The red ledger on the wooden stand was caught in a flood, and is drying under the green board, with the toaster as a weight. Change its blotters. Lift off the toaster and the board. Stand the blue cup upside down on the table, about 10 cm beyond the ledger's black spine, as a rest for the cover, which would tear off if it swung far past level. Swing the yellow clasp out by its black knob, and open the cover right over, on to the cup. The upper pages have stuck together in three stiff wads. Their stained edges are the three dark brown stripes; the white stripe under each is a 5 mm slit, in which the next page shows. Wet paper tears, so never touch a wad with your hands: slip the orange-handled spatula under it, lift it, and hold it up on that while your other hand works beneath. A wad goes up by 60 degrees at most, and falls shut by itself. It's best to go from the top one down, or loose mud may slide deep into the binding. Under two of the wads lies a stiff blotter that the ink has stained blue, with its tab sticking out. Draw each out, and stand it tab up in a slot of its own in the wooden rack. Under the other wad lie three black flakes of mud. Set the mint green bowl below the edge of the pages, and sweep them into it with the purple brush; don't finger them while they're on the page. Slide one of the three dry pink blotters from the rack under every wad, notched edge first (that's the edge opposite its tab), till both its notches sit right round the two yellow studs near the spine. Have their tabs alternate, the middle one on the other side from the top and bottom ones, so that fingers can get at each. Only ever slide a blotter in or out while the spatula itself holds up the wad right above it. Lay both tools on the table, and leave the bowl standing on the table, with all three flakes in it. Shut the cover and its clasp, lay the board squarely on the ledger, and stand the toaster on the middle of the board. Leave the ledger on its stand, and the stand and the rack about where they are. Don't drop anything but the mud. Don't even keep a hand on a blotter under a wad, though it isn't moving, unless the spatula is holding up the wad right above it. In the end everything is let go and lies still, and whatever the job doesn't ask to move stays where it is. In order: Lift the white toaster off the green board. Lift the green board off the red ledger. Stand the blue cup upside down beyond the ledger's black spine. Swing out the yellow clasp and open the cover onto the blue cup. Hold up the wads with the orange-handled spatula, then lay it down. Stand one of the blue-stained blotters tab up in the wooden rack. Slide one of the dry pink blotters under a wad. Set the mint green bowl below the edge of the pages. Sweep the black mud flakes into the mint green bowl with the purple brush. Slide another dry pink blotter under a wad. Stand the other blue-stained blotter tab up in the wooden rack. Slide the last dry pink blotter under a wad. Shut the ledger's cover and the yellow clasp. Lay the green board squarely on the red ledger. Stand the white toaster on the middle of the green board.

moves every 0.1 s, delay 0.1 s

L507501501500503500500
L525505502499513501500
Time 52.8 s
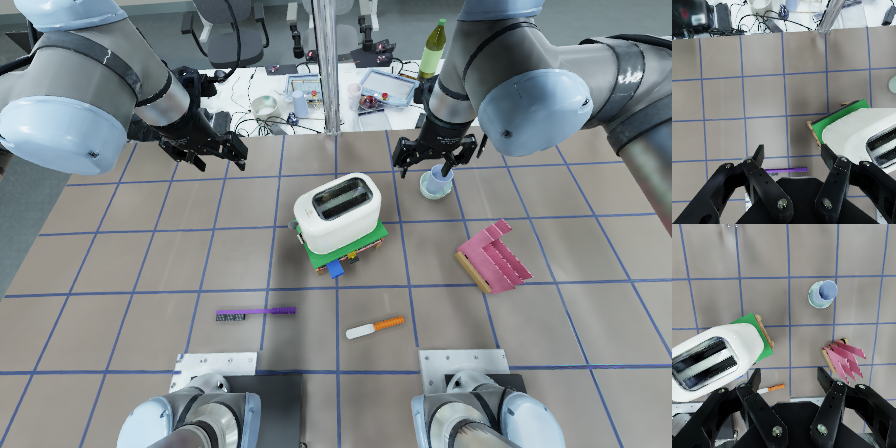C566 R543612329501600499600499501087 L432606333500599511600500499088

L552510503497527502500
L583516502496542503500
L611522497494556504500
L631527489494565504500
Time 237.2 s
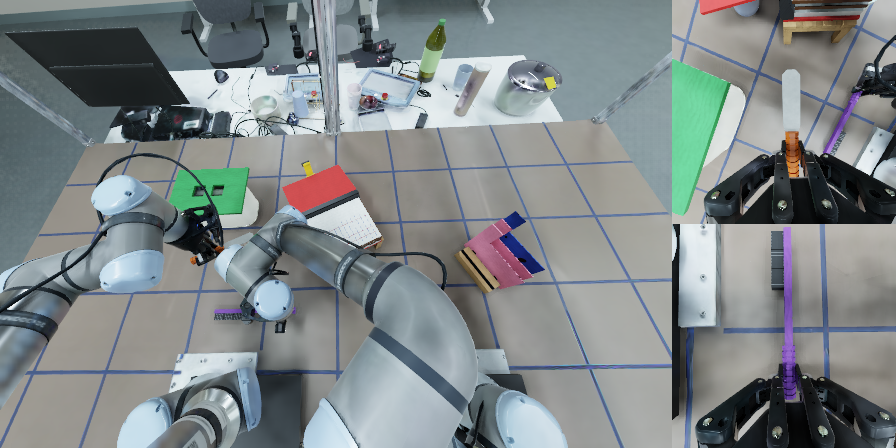C566 R448694263481598501497499600020 L403661301500600500543500410021

R551434528522495513490
R544450524518496511490
R549451526520496512490
R552451527522496513490
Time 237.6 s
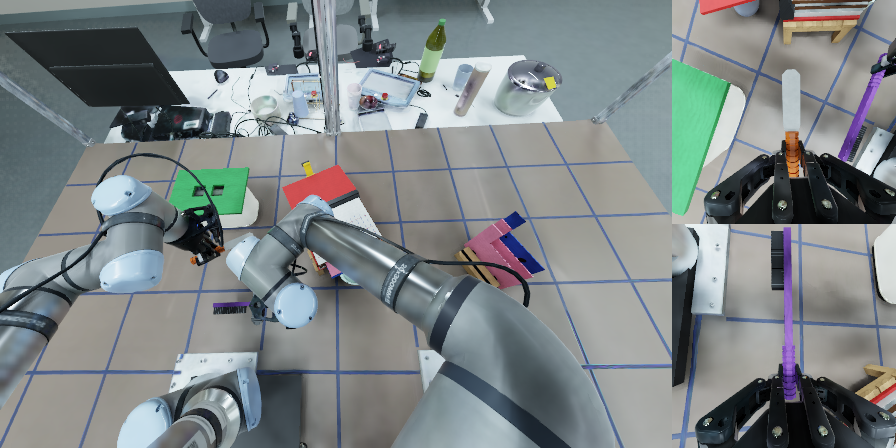C566 R459680270472595515495483598020 L403661301500600500543500410021

R558446531525495514490
R563442534527495516490
R549455526521496512490
R551453526522496513490
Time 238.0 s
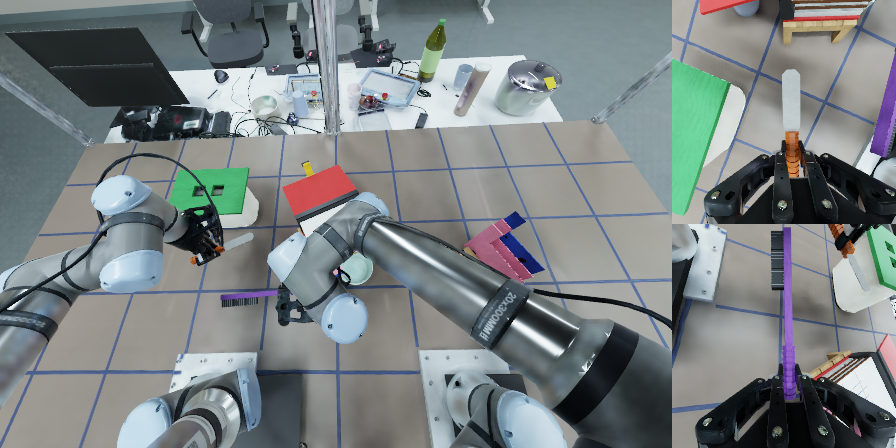C566 R470668276461587530494465594020 L403661301500600500543500410021

R552452527522495513490
R558446531525495514490
R563441533527494516490
R549454526521496512490
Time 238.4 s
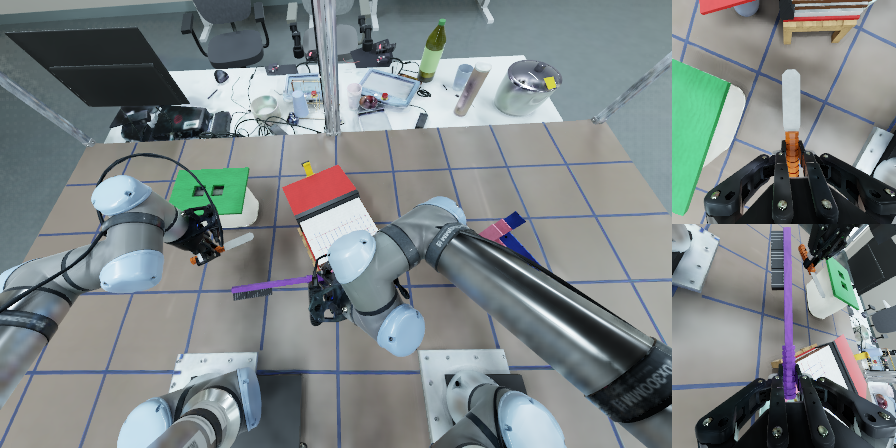C566 R483656283450575543496448585020 L403661301500600500543500410021

R550453526522496512490
R552451527523495513490
R558446530525495514490
R546456524520496512490
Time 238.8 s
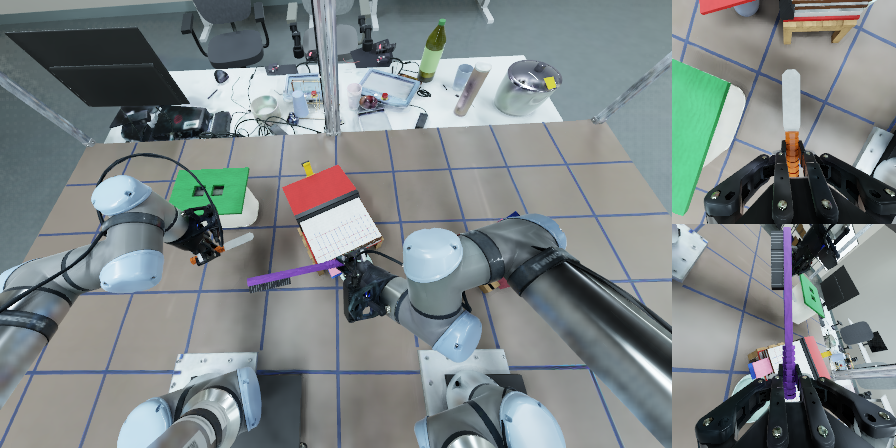C566 R496644290440559554500432574020 L403661301500600500543500410021

R533469516514497508490
R519482509508498504490
R509491504504499502490
R504496502
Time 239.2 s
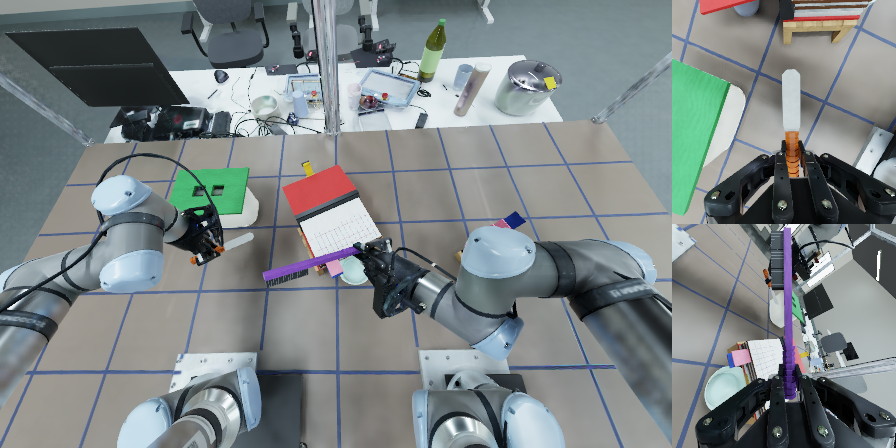C566 R505635295435546560503423564020 L403661301500600500543500410021

R502499501
hold
hold
R503505506501500500490
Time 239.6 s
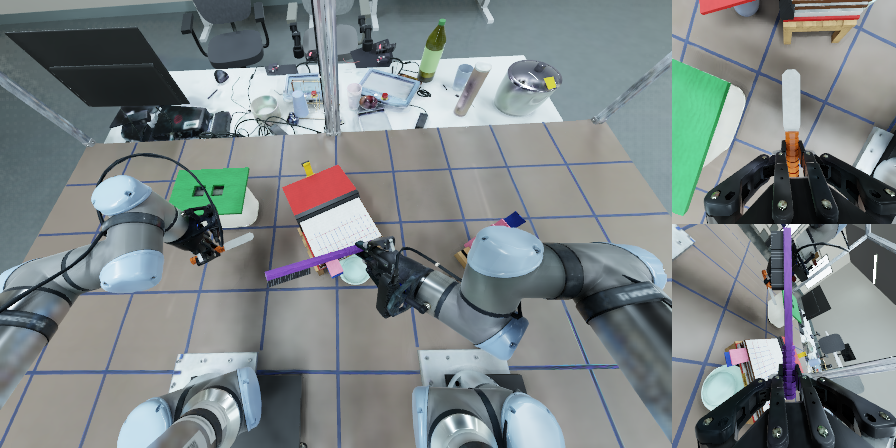C566 R506635295434545560504422563020 L403661301500600500543500410021

R512515520505500499490
R529529540510500497490
R549545558516501495490
R569558568522501493490
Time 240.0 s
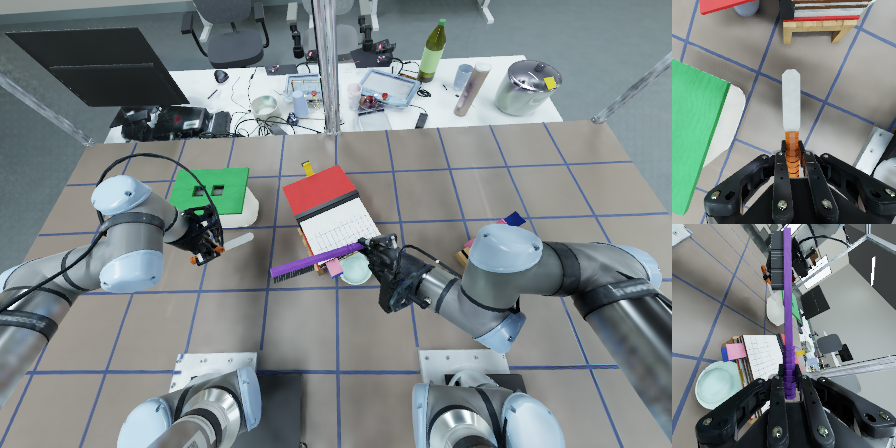C566 R509638300434543562503420560020 L403661301500600500543500410021

R586566569527502491490
R571552551522502492490
R576551542523503491490
R574547531523503490490
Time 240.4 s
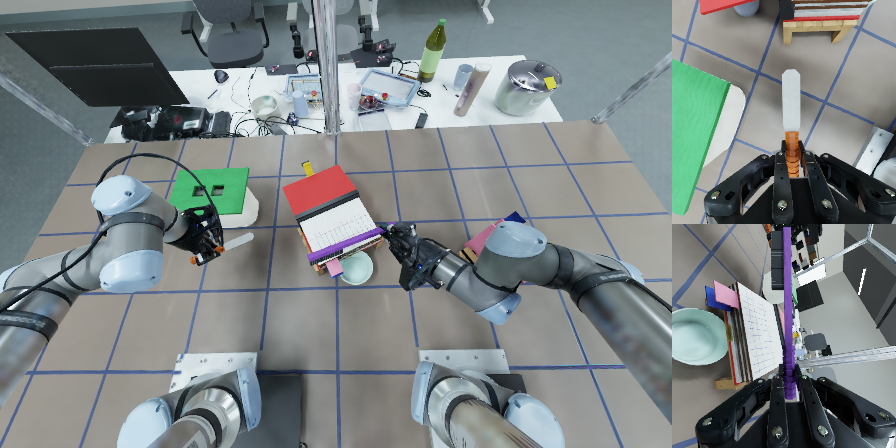C566 R526651316438535570498410543020 L403661301500600500543500410021

R571544523522504490490
R558535515518503491490
R540524508513503493490
R524514504508502496490
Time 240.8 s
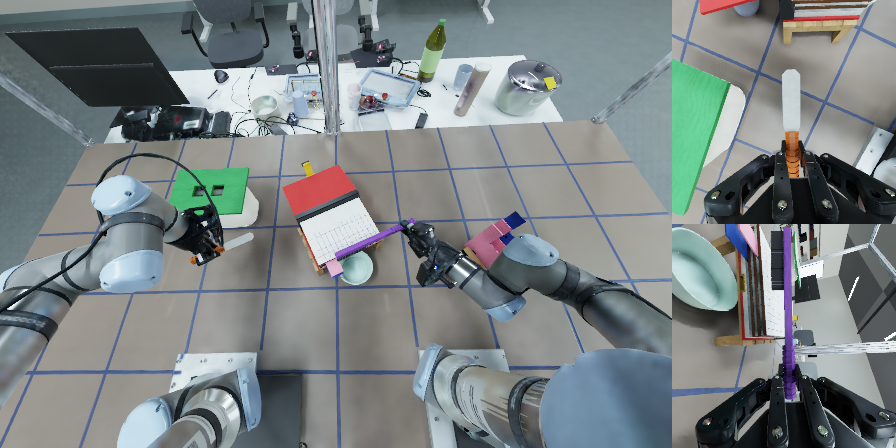C566 R543662322442526577492404527020 L403661301500600500543500410021

R512508502504501498490
R505504501
R502503501
hold
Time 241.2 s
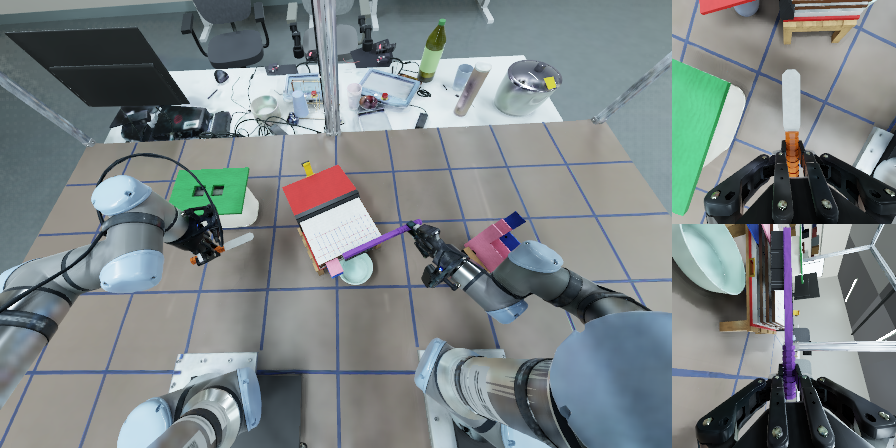C566 R547664323444524579490403522020 L403661301500600500543500410021

hold
hold
L510504499
L536514495
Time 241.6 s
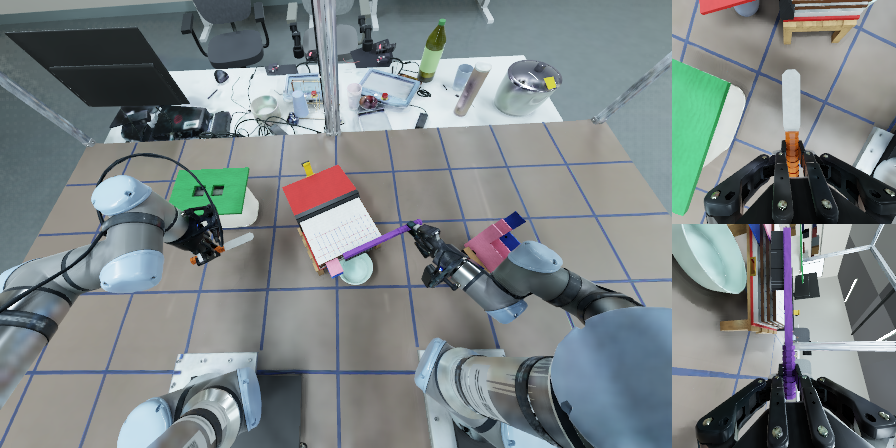C566 R548664323444524579490403522020 L403661301500600500543500410021

L570528487
L602542474
L620550459
L597540463
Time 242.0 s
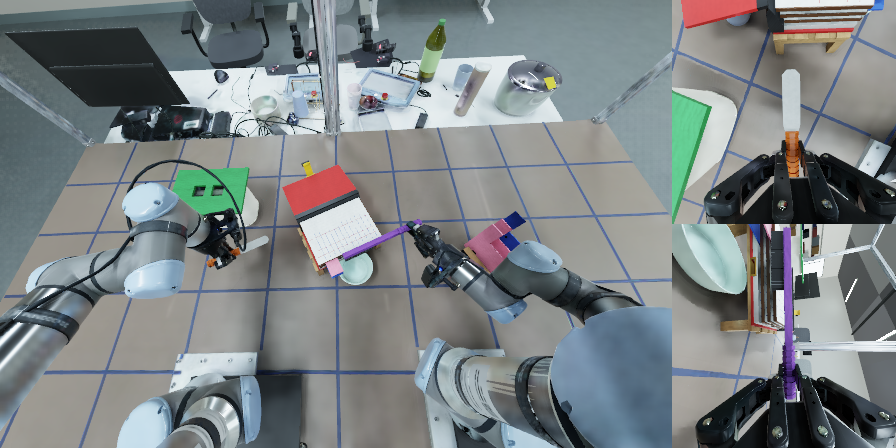C566 R547665323444524579490403522020 L417666299500600500543500410021

L589538457
L568530462
L547521471
L530514480
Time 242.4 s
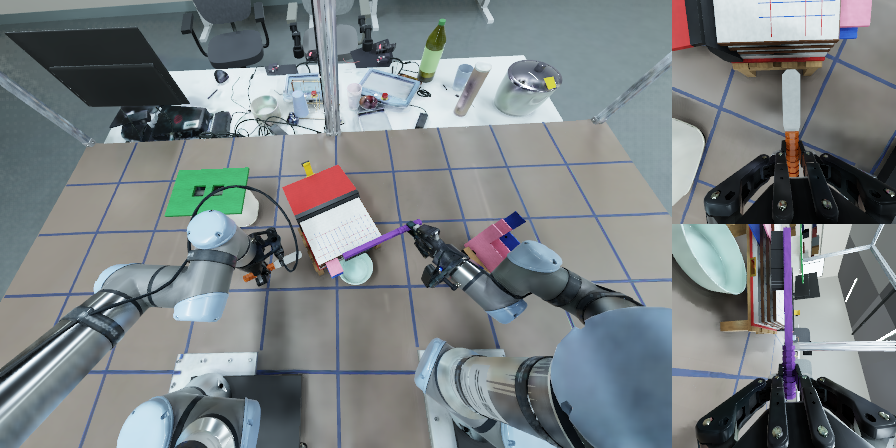C566 R547665323444524579490403522020 L440675290500600500543500410021

L516508489
L508504494
L503502497
L501502498
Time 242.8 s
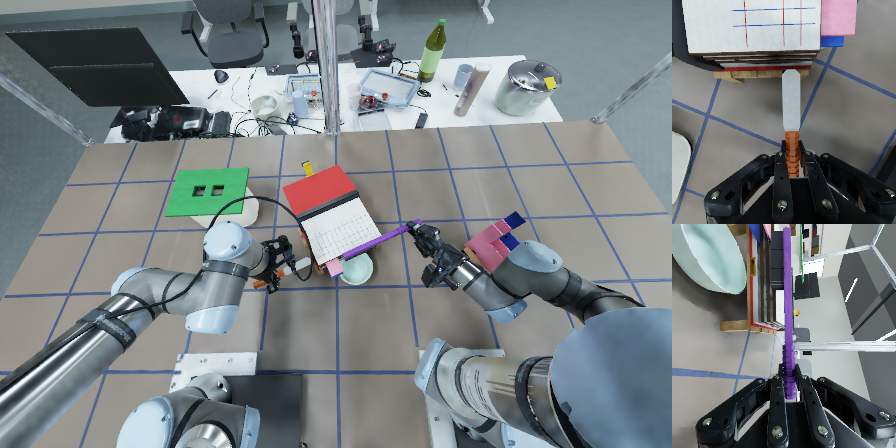C566 R547664323444524579490403522020 L445677286500600500543500410021

hold
hold
hold
hold
